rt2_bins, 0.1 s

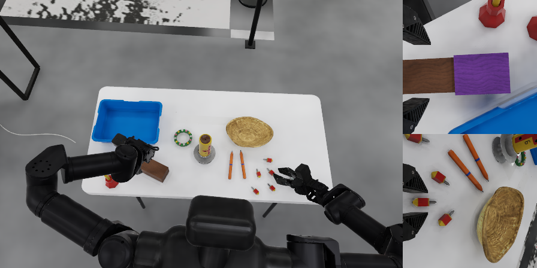R 412 -304 53, 49 51 -71, 72 -69 0, 31. L 384 311 108, 3 4 -100, 91 -42 1, 82. Camera -26 35 1298, 44 3 -90, 9 -100 1

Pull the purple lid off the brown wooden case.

0 128 128 128 128 128 128 179 129 128 125 128 128 128 59
